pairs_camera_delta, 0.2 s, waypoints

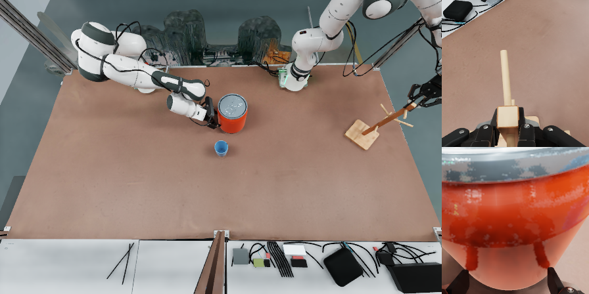R -10 -174 1118, 71 15 69, 14 93 -35, 89. L 894 -188 833, -47 69 55, -68 -68 26, 23. Camera 1067, -2 -34 -94

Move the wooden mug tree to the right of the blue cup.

R: position x=+79 y=+6 z=+10 rotation rx=+0.4 ry=+0.2 rz=-0.6 | L: position x=+2 y=-14 z=-33 rotation rx=+0.7 ry=+0.1 rz=-0.4 grip=-23
